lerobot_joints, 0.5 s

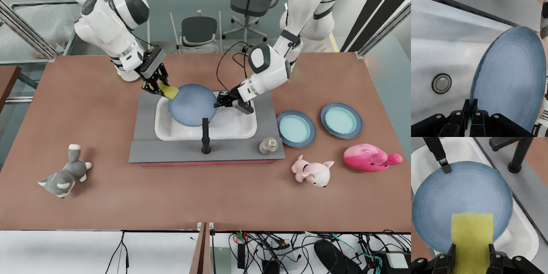R joints 15 -22 23 -141 33 139 -47, 382 -168 335, 18 41 -89, 90 -43 -2, 44. L joints -27 4 -17 -134 -76 149 21, 395 67 224, 2 -72 -69, 3 -69 72, 8. Camera 826 24 937, -34 -2 -94, 0 100 -2
{"right_j1.pos": 15.1, "right_j2.pos": -22.4, "right_j3.pos": 23.1, "right_j4.pos": -140.6, "right_j5.pos": 33.4, "right_j6.pos": 139.0, "right_j7.pos": -47.3, "right_grip.pos": 50, "left_j1.pos": -26.7, "left_j2.pos": 3.8, "left_j3.pos": -17.1, "left_j4.pos": -133.9, "left_j5.pos": -76.5, "left_j6.pos": 149.5, "left_j7.pos": 20.6, "left_grip.pos": 9}

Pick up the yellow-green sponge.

{"right_j1.pos": 17.6, "right_j2.pos": -4.2, "right_j3.pos": 22.6, "right_j4.pos": -128.4, "right_j5.pos": 32.7, "right_j6.pos": 136.7, "right_j7.pos": -64.8, "right_grip.pos": 5, "left_j1.pos": -26.5, "left_j2.pos": 3.8, "left_j3.pos": -17.3, "left_j4.pos": -133.9, "left_j5.pos": -76.5, "left_j6.pos": 149.5, "left_j7.pos": 20.6, "left_grip.pos": 0}
